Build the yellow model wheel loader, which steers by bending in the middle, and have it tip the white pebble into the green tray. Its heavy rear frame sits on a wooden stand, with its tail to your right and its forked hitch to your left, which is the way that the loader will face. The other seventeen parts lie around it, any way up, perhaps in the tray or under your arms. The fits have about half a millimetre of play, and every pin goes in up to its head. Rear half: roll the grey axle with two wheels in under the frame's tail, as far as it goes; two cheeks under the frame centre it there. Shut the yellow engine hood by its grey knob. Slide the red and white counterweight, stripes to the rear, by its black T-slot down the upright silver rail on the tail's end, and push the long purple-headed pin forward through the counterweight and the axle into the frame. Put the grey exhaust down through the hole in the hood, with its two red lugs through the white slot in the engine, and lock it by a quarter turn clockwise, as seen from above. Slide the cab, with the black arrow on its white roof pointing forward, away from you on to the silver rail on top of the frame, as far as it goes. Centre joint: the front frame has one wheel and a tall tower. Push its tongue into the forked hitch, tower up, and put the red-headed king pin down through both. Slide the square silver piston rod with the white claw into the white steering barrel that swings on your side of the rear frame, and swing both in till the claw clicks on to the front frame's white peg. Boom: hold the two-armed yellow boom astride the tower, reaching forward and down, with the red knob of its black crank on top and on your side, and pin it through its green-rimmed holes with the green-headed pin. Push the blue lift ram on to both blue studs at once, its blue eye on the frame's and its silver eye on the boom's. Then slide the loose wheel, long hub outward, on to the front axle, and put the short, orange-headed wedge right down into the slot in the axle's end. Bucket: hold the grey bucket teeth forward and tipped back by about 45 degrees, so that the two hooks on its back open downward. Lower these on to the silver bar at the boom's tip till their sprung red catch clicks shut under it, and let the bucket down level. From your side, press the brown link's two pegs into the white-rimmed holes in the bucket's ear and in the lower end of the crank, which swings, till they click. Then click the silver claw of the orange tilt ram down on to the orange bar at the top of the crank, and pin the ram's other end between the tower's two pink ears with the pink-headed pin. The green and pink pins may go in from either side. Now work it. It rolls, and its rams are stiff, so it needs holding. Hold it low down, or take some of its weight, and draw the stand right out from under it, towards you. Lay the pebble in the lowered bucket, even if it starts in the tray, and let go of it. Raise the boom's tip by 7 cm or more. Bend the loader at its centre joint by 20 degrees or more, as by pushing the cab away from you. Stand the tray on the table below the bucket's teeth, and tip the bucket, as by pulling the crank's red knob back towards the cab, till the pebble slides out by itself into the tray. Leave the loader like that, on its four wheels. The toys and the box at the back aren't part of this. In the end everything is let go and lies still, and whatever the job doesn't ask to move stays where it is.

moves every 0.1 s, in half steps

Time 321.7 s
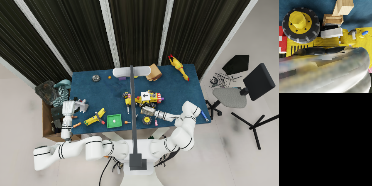C563 R514817387488555583401495489000e584747344 L387781371530574560485442580045e379717275

R499500514
R499500514
R499500510
R499502508
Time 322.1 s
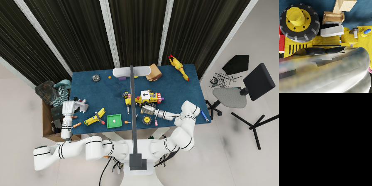C563 R514817389488555583401495489000e583746345 L387781371530574560485442580045e379717275

R499502508
R499502508
R499502508
R499502508
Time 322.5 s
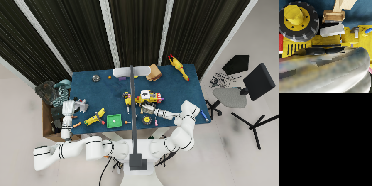C563 R513817390488555583401495489000e583746345 L387781371530574560485442580045e379717275

R501500508
R501500508
R501500506
R500500500
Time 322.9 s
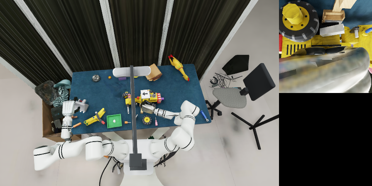C563 R513817391488555582401495489000e583746345 L387781371530574560485442580045e379717275

hold
hold
hold
hold
R503494486500500500514
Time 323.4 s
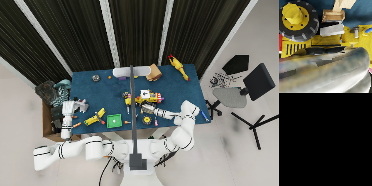C563 R513816390488555583401495489001e583746345 L387781371530574560485442580045e379717275

R506486472500500500506
R518474471498500500505
R530462476498500500506
R534456479500500500513
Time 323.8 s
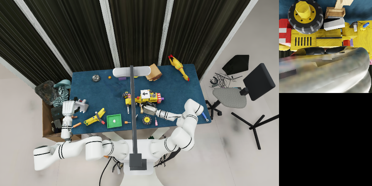C563 R517810385488555583401495489007e587740345 L387781371530574560485442580045e379717275

R534456477500500500513
R521476486500500500507
R508494495
hold
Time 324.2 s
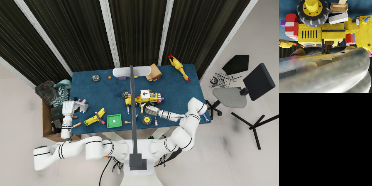C563 R520805383488555583401495489014e591735345 L387781371530574560485442580046e379717275

hold
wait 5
R512486503495506508507 L525512508496504500500
R524474506491512515507 L551526514490508501500
R527468510489514517505 L569532516486510499500
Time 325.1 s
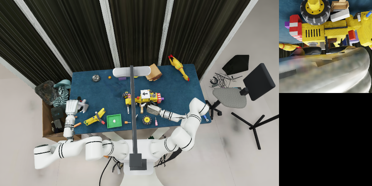C563 R523802383488559580401488494017e593735344 L393784373531577555489445583046e378718277

R515480507493508511500 L541518509490506497500
R517478507495510512507 L541518509490508497500
R525474508491514515507 L551526510488508501500
R531468511491516517500 L567530512486512499500
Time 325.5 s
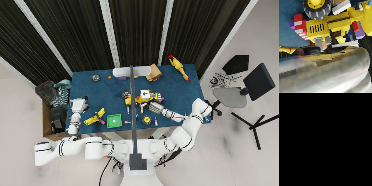C563 R528798384489562577402478503021e596733342 L403788375534582547494452588046e378718281

R517480507495510510500 L542518507490506497500
R518482505493508509506 L540518505490506499495
R528478506491512515506 L555526509486510499495
R535472511491516517505 L571528510486512499500
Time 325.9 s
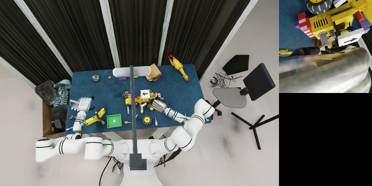C563 R533793385489566574406470513024e599731339 L413793377536585538499460592046e378719285

R519484508493510511500 L544516506492506499500
R521482508495510512507 L544516504490506495500
R532480505491512515507 L556524505486510499500
R539474509491516517505 L572526504484512499500
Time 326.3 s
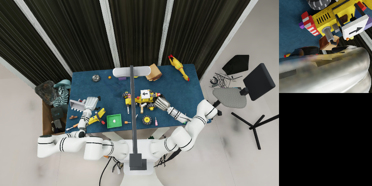C563 R538790386488570571410462523028e602729337 L424798378538588528505468595046e378720290

R522484506495510510500 L544514502490506497500
R522486506495508510506 L544514500490508497496
R532484505491512515506 L556524501488510501500
R542478507491516517505 L576526498484512499500
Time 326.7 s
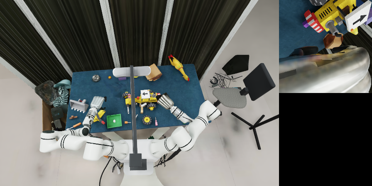C563 R544787386487573567417455532031e605727335 L434802378539590518511476596042e379722297

R524486504493510509500 L546516498488508497500
R526488506495510510507 L547514496488508497500
R534486505491512515507 L554522497486510501500
R544484506491516517505 L575524492484514497500
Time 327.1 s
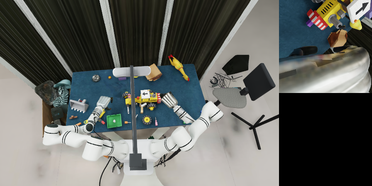C563 R550784387485575564424450542035e607725332 L445806378540591507517485597042e381723306

R526488504495510510500 L545516494490508497500
R526492502493510509507 L543514492488508499500
R536488501491512515507 L557520489484510501500
R546486504491516517505 L575520486482514499500
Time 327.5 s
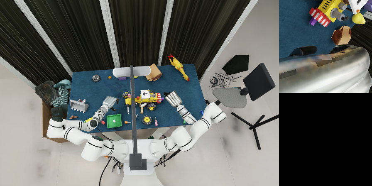C563 R557782387483578560433446551038e609723329 L455809376541591496524494597042e385723315

R526492502495510510500 L545514490488508499500
R526494500495508510506 L543512492488508501495
R536492499491512515506 L555518487484512501495
R548490502491516517500 L572518482482516499500
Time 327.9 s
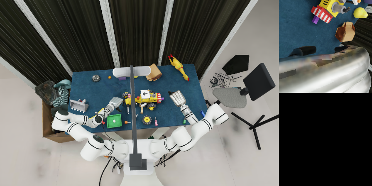C563 R564780386479580557443443559041e611721326 L467812374540590483531504595037e392721325

R526494500495510510500 L541514487488508501500
R528494500493510507500 L541510487488508501500
R536494497491512515500 L554512480484512501500
R548496498491516517500 L570512476482516500500
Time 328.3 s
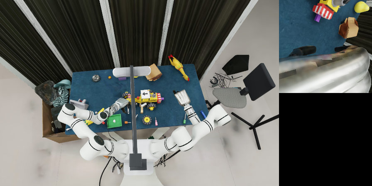C563 R571779386476581554454442567041e613719323 L477814370538588471538514591037e400719334

R526498498493510509500 L541510485488510501500
R528498496493510509505 L534520483492508501500
R539498493491512517505 L540536475490506501500
R549498494491516515500 L549538468488508499500
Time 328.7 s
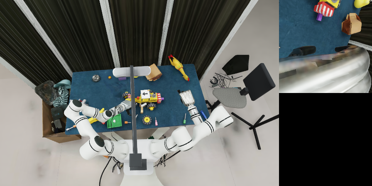C563 R577779385472581551466442574043e614716321 L486819366536585462544521588037e407720339

R549500492489516515500 L526522482494504500500
R547504490489516517500 L506508495
R543506490489514513500
R523504494493508507500
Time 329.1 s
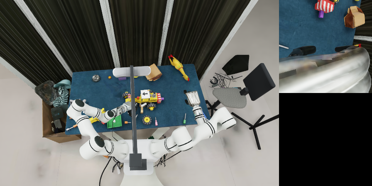C563 R586779383468582548480445581043e616713317 L488821364535585460545522587037e409722341

R518504496496506506500
R521504494493506509500
R523504494494508505500
R519504494496506504500
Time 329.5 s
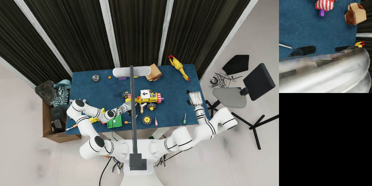C563 R589779381466582546486447583043e616712316 L488821365535585460545522587037e409722341

R515504493496504506500
R516504495496506506500
R516504497496506506500
R514504497496504504500
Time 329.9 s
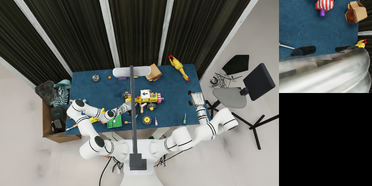C563 R592779381463581545492448585043e616711315 L488821365535585460545522587037e409722341

R508504499
R504504498
hold
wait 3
L502504498
